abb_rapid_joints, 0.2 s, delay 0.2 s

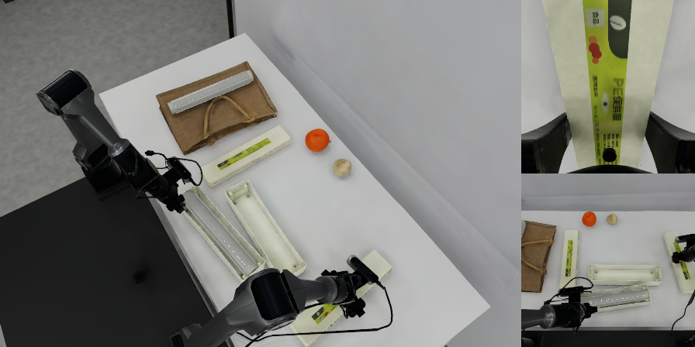R joints -17 126 -69 11 25 -28, 420 -360 46, 27 5 -96, -14 99 1, 70. L joints -68 94 -35 26 36 -96, 144 115 112, 26 4 -96, -15 99 0, 40. Camera 85 -472 1157, 26 44 -86, 86 -52 0
T_ROB_R: MoveAbsJ [-16.5,125.9,-68.6,11.1,24.6,-27.9], vmax, fine, tool0;
T_ROB_R: g_MoveTo 70.0;
T_ROB_L: MoveAbsJ [-67.7,94.2,-34.9,26.4,36.0,-96.1], vmax, fine, tool0;
T_ROB_L: g_MoveTo 39.9;

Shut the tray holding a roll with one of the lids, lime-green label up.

T_ROB_R: MoveAbsJ [-10.3,117.7,-69.2,8.6,34.0,-29.6], vmax, fine, tool0;
T_ROB_R: g_MoveTo 28.6;
T_ROB_L: MoveAbsJ [-53.2,87.0,-34.0,21.0,37.8,-74.2], vmax, fine, tool0;
T_ROB_L: g_MoveTo 39.6;
